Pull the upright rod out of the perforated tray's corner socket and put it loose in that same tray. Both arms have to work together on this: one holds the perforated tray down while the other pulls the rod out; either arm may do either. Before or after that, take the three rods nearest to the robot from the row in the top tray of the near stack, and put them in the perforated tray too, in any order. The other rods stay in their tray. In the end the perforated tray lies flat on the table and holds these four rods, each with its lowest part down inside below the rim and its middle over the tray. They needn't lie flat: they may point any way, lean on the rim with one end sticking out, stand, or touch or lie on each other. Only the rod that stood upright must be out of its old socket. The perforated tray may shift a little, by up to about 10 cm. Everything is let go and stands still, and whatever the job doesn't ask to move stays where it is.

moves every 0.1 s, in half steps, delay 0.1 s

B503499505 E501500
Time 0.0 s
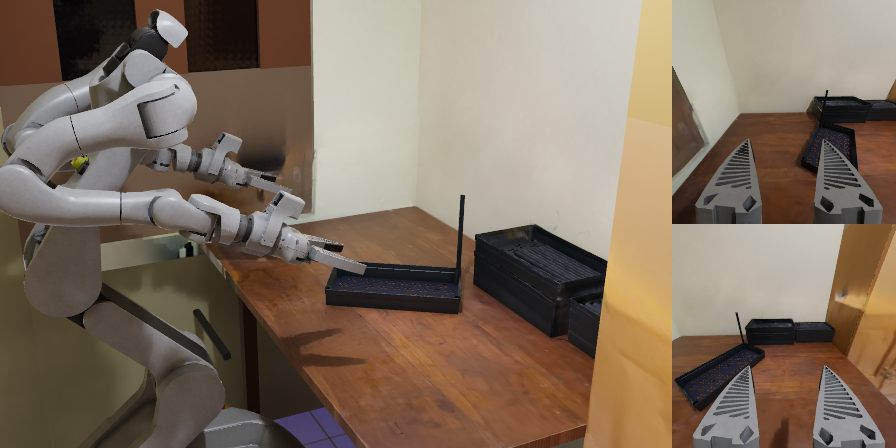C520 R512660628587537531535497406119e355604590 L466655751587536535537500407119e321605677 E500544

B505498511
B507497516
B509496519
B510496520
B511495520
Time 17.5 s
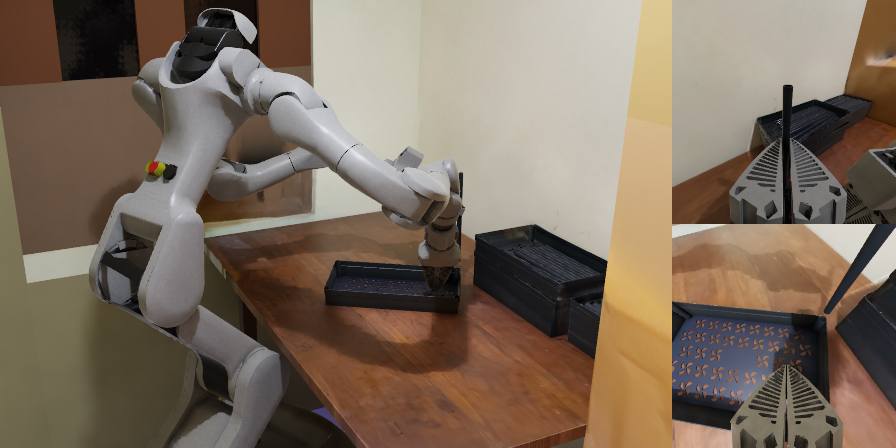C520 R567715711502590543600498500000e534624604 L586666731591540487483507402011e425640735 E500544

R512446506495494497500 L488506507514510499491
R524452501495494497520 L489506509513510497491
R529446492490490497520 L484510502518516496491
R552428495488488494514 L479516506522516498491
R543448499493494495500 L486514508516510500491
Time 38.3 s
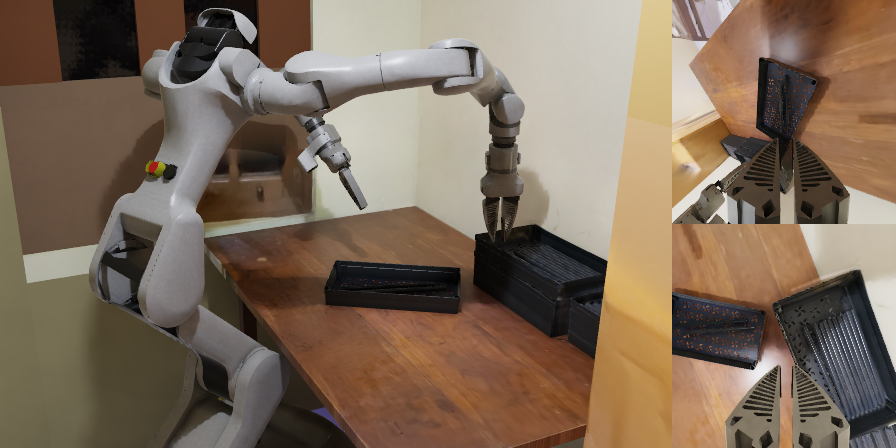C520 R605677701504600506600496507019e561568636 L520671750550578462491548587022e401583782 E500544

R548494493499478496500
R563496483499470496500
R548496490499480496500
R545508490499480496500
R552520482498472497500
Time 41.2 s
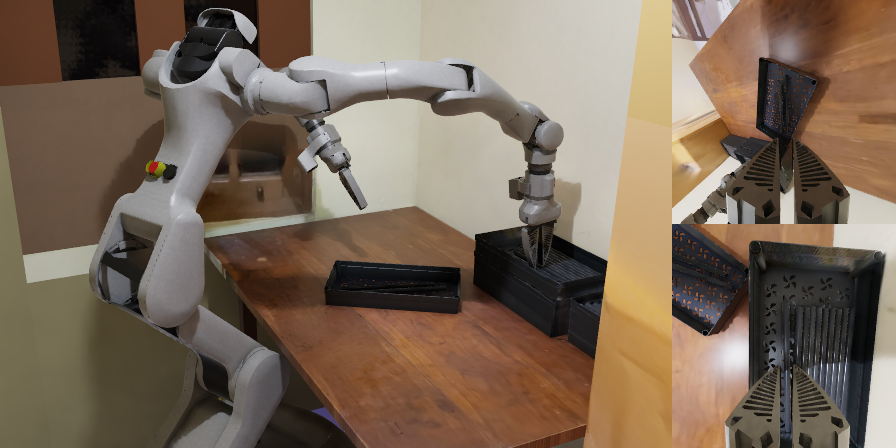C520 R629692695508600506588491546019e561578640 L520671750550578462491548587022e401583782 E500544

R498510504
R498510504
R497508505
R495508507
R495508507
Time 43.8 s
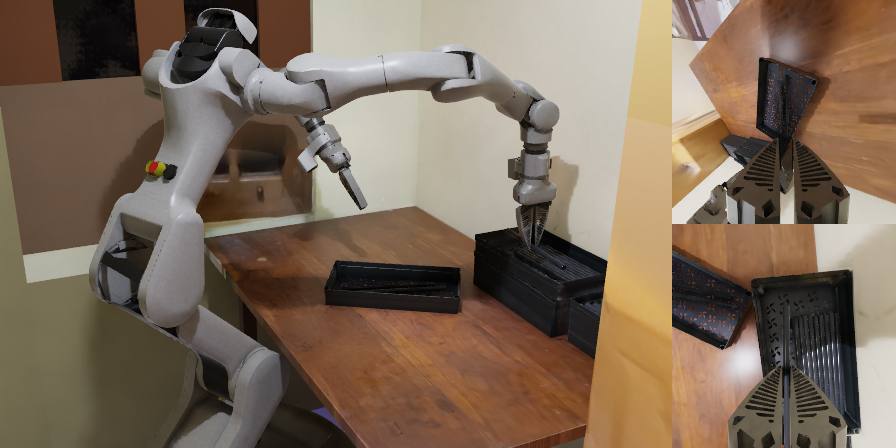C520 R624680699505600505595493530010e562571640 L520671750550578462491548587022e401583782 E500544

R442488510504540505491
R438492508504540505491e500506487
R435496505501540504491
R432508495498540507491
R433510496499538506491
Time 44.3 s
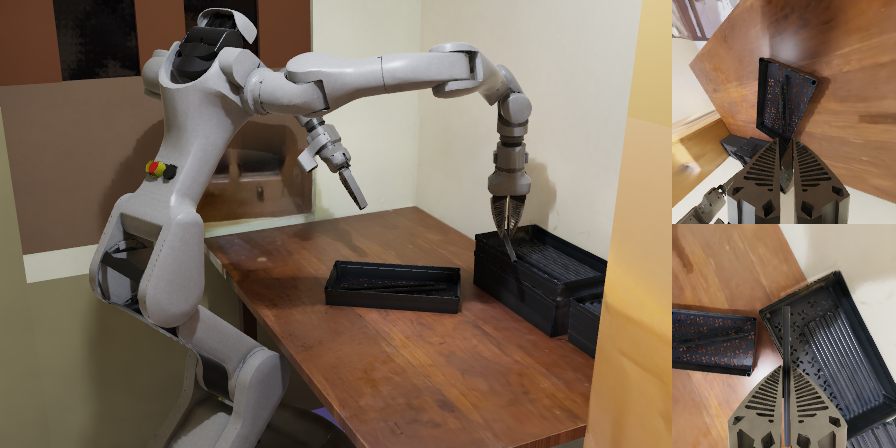C520 R607677704503600508600497494010e562571638 L520671750550578462491548587022e401583782 E500544

R433510496499538506491
R434516491498540507491
R437522488498540507491
R438524493499542506491e498500471
R438522498501544507491e496490462
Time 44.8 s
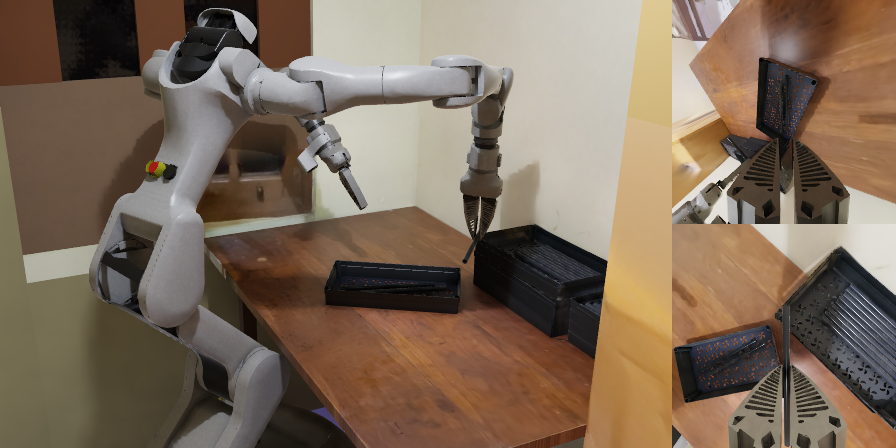C520 R590679706500600509592503462010e561576636 L520671750550578462491548587022e401583782 E500544

R440516511504548505491
R446516515504548502491
R449522510502542503491
R450526511504540505491
R450534511504540505491
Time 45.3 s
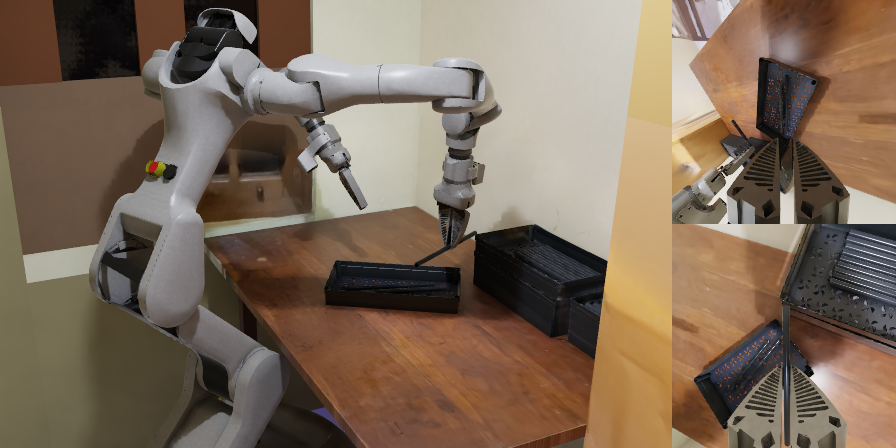C520 R573685708499599511571509430010e560577627 L520671750550578462491548587022e401583782 E500544

R448540508504540505491
R445542505502540506491e494502479
R444544503502540506491e496498485
R454530519504538502491
R450534517504538505491
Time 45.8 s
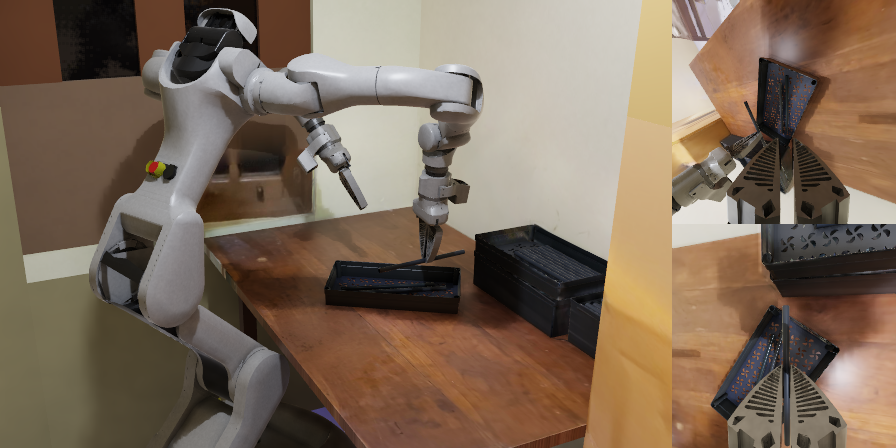C520 R560695710498599514544513411010e558579621 L520671750550578462491548587022e401583782 E500544

R452552504501534504491
R457564501501528504491
R463560498501522504491
R478558495500512503491
R491552495
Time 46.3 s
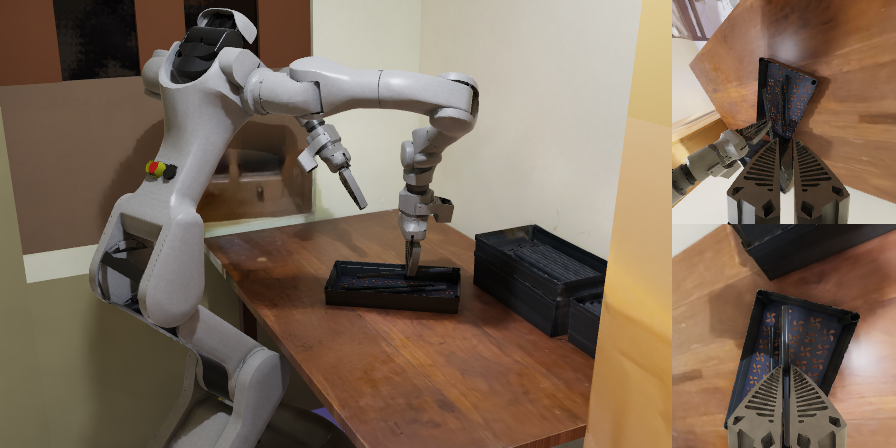C520 R549707715499598518516518403010e558583622 L520671750550578462491548587022e401583782 E500544

R497546492
R499536493
R501530494
R502524496
R502520496
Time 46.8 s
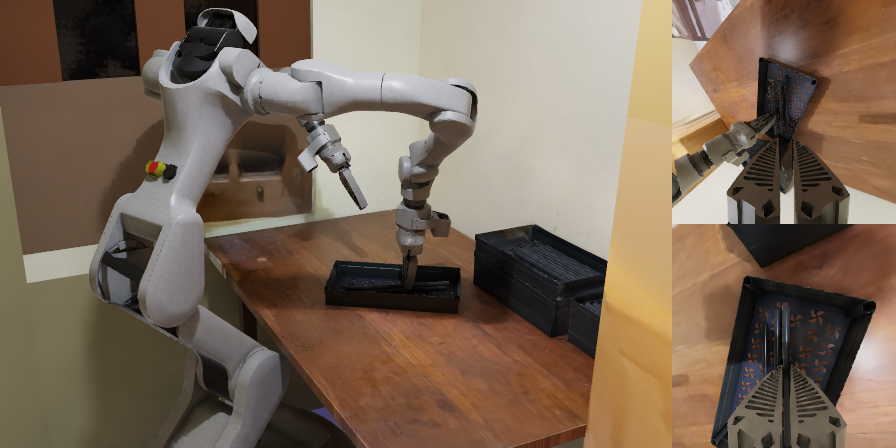C520 R548716714499598517515517403010e559586625 L520671750550578462491548587022e401583782 E500544

R502518496499502498491e497520500
R503516498e496522498
R500518490
R502514493
R506510501
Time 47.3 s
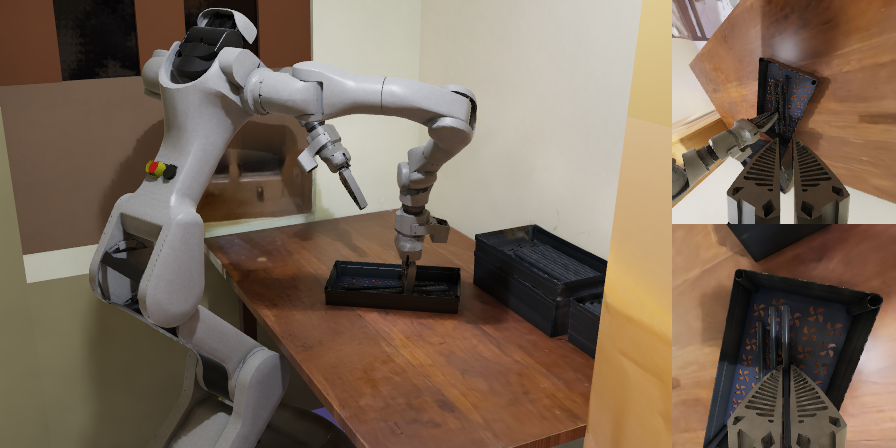C520 R547719713499599517514517402010e558589625 L520671750550578462491548587022e401583782 E500544

R504508502
R502504503500500500514
R504502502500500500511
R502500503500500500509
R501500502
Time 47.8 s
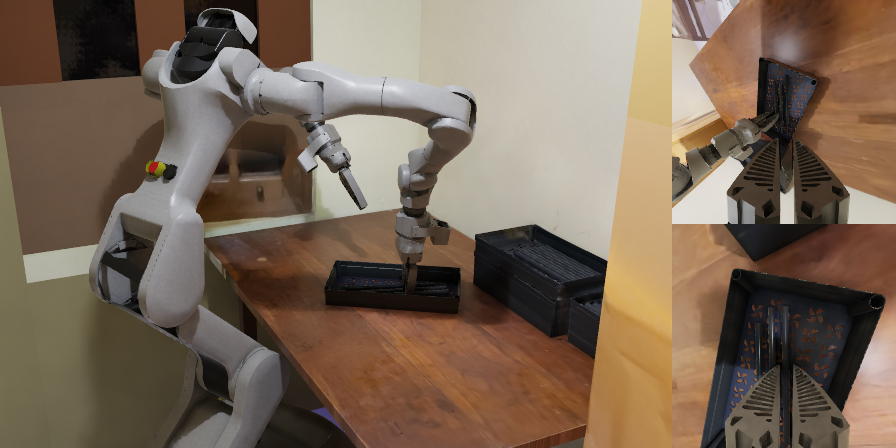C520 R548720714499599517514517402019e558589626 L520671750550578462491548587022e401583782 E500544

Re496508495
hold
R498506491
hold
hold
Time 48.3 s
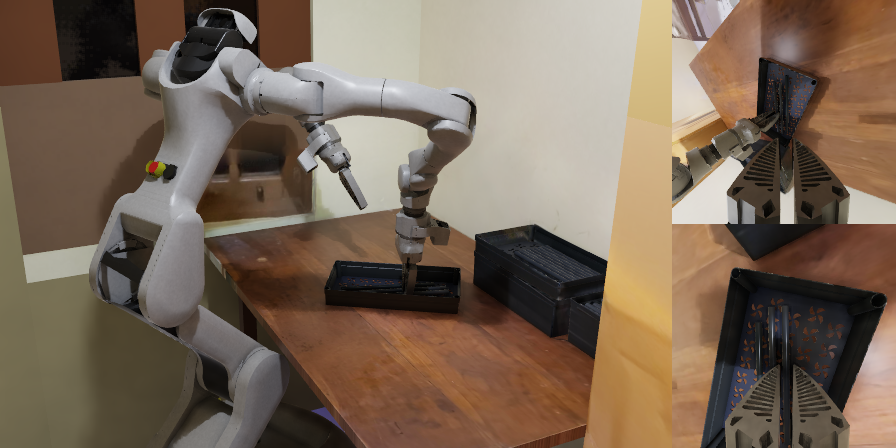C520 R548720714499599517513517402019e558590626 L520671750550578462491548587022e401583782 E500544

hold
hold
hold
R500486500499492498500
R500472500499486496500
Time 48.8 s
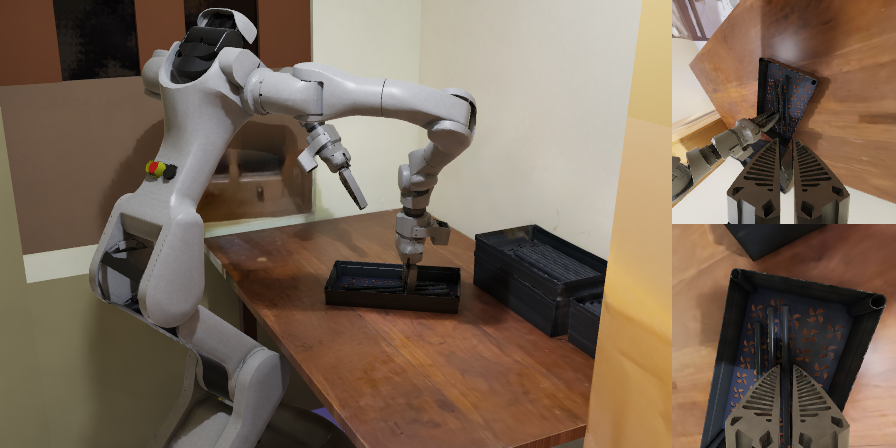C520 R548720713499599516515516402019e558590625 L520671750550578462491548587022e401583782 E500544

R504444505499476496500
R504428502498468494500
R518422504498466491500
R527426502497464492500
R544434501497464492500
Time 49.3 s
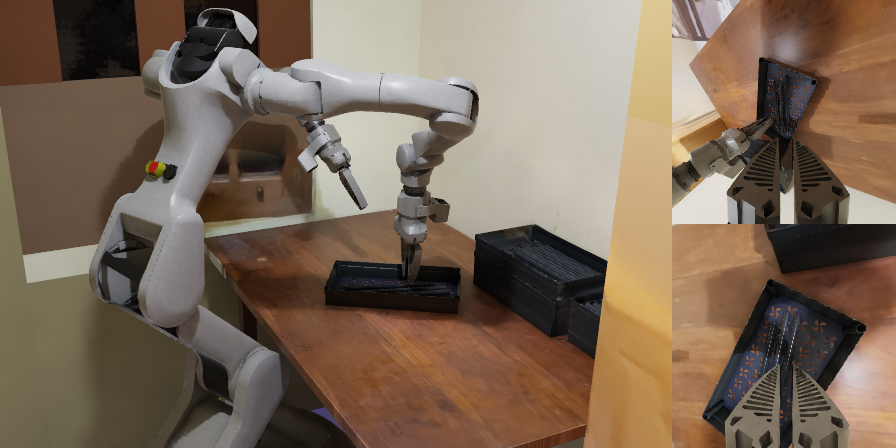C520 R549708712500599514536513408019e559585624 L520671750550578462491548587022e401583782 E500544

R560440501498464491500
R567444498498464491500
R572448497497464492500
R573448499497464492500e509458524
R572448497498464491500e507456525
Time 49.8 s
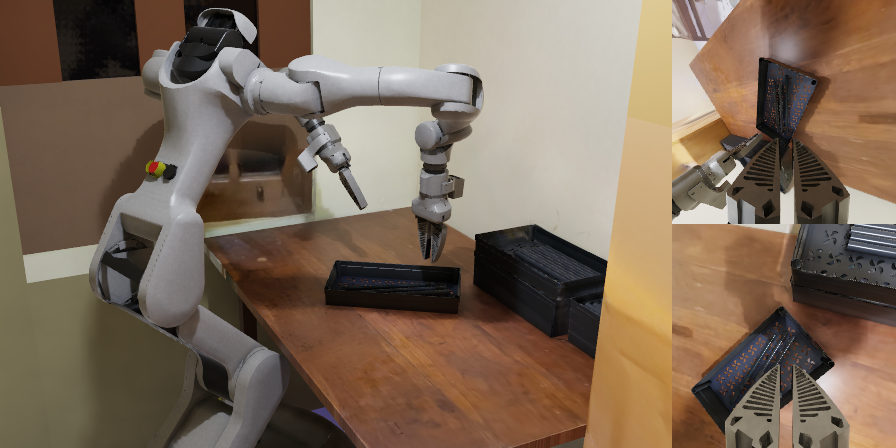C520 R564693709502599510568506427019e560578626 L520671750550578462491548587022e401583782 E500544

R576444499498462491500
R572450497497464492500
R568458495497466492500
R566464494497466492500
R542476495498478497500
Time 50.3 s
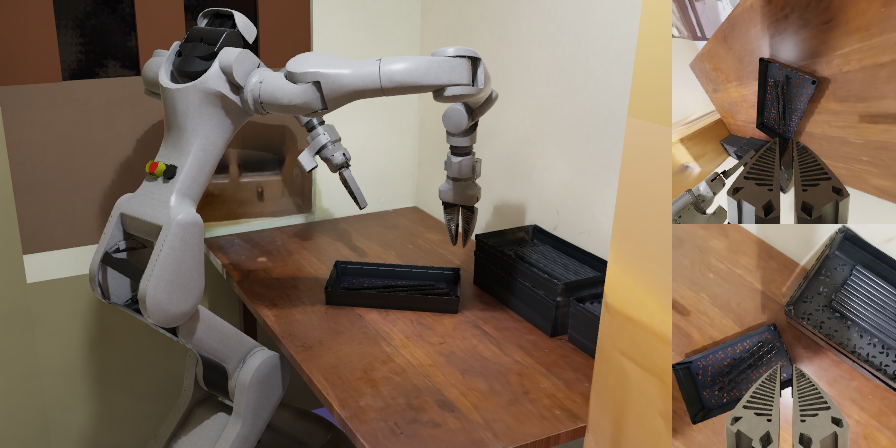C520 R583682708507599509588498453019e561571632 L520671750550578462491548587022e401583782 E500544

R538484493496480498500
R557484491496472495500
R537488492498480497500
R534492491496480498500
R558490493496470495500e500474510
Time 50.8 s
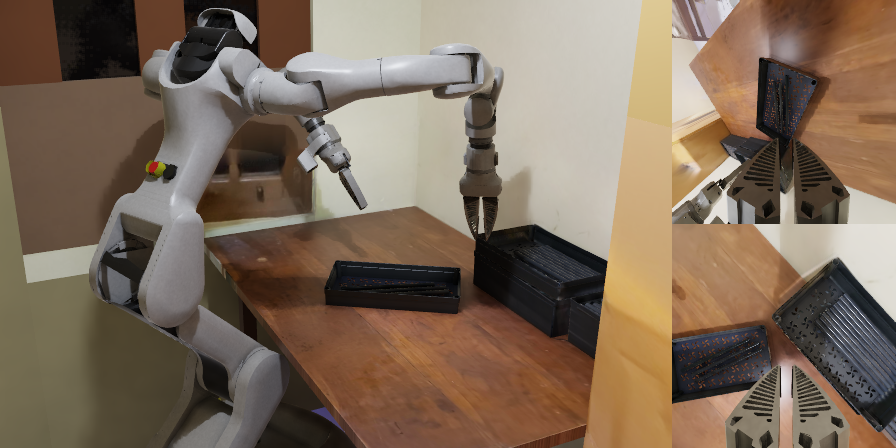C520 R596678706510599508596493473019e561570635 L520671750550578462491548587022e401583782 E500544

R539492497498480497500e499470508
R547480511501478494500
R567486504499470493500
R548490503499480496500
R547492504499480496500
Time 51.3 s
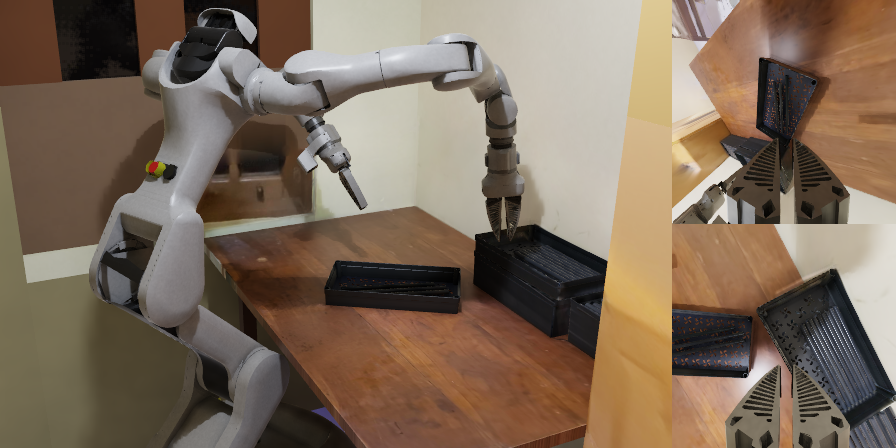C520 R609677703512599507599488495019e561566637 L520671750550578462491549587022e401583782 E500544

R563496496498470494500
R548494500499478496500
R548494503500478497500
R563496496498470494500
R549500494499478496500
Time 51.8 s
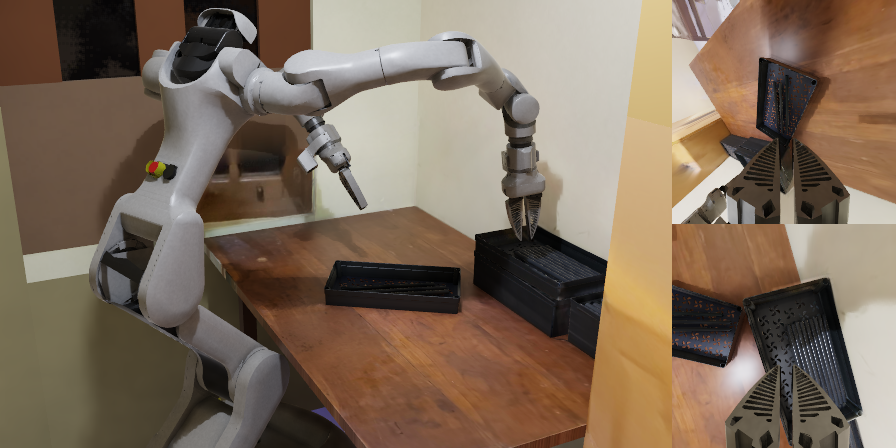C520 R624676702515599508597484518019e561565638 L520671750550578462491549587022e401583782 E500544

R545512495498480497500
R554522491496474495500
R548524490496476495500
R525532493499488498500
R511538494498494501500
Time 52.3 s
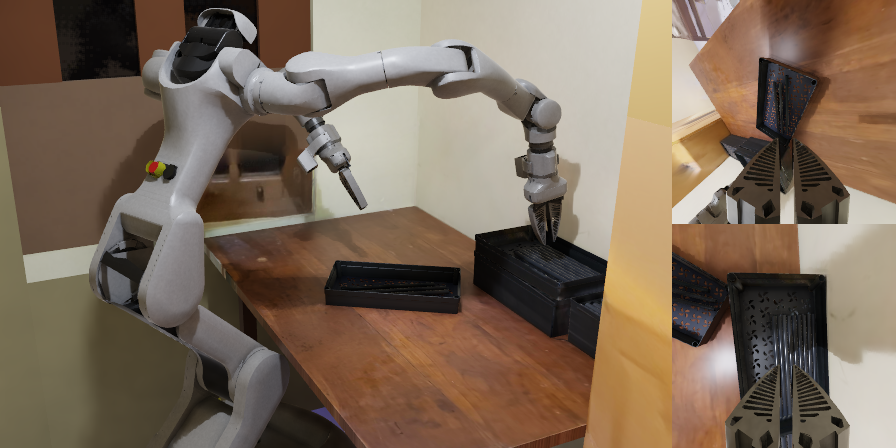C520 R637679701517598510591480537019e561569640 L520671750550578462491549587022e401583782 E500544

R506536498
R503530500500496500500
R498524501
R501518502
R501514502
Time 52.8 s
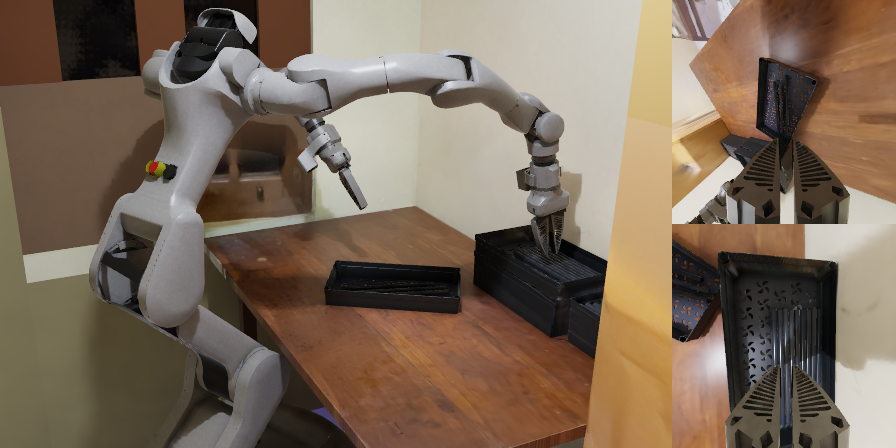C520 R638686700517598509590480540019e561574642 L520671750550578462491549587022e401583782 E500544

R500514503
R501512504500498500500
R501510504
R501510504
R501508504e499514498
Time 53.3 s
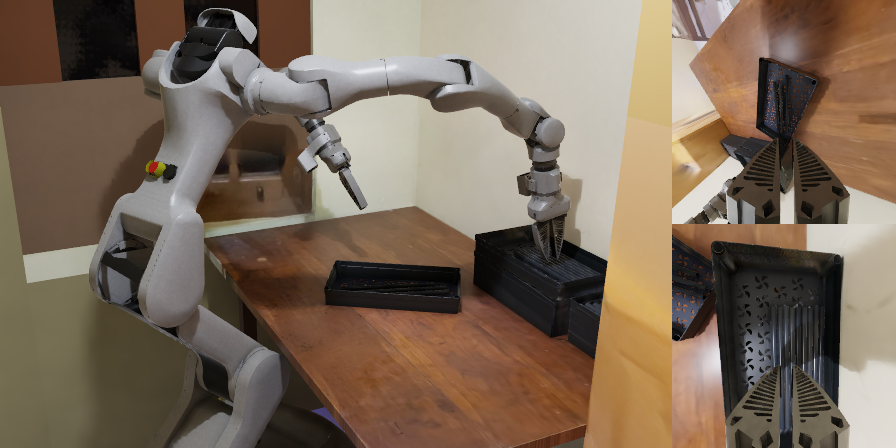C520 R639689699518598509589480541019e561576643 L520671750550578462491549587022e401583782 E500544

R498504504
R498506491
R499502496
hold
hold
